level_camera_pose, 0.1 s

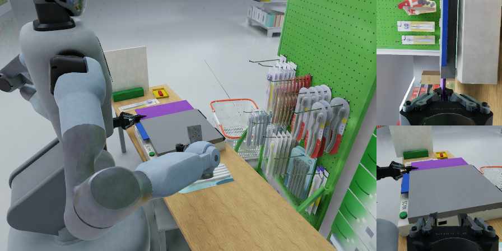R -11 648 861, -18 50 85, 98 1 20, 39. L -216 717 1186, 92 1 38, -1 100 -1, 7. Camera 1229, 0 54 84, 100 0 0
R497662465482550585598501520039 L446679547592501538499600499007

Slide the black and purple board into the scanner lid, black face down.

R497662465482550585598501520040 L446679548592501539499600500020
